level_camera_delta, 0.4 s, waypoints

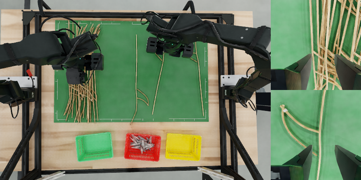R 158 659 186, 4 100 -1, 99 -4 -14, 29. L -192 612 120, 7 100 1, -100 7 1, 29. Camera 703, 3 100 3, 100 -3 0

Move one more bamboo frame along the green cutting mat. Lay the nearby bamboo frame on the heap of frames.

R500500500500500500501 L648512471500501498501
